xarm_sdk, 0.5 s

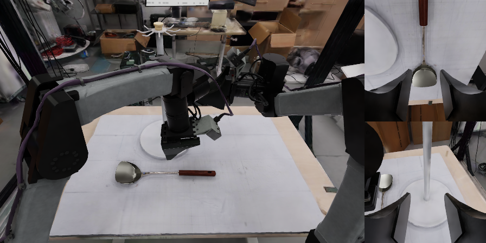R 421 -82 236, 21 98 -1, 98 -21 -2, 51. L 280 20 130, -8 -12 -99, -100 0 8, 43. Camera -74 -1 570, 74 -2 -67, -2 -100 1
right.set_servo_cartesian([420.9, -81.5, 235.9, -109.2, -88.7, 7.2])
right.set_gripper_position(500)
left.set_servo_cartesian([280.4, 20.3, 129.7, 175.6, -7.1, -89.3])
left.set_gripper_position(416)

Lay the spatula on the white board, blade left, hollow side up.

finish()
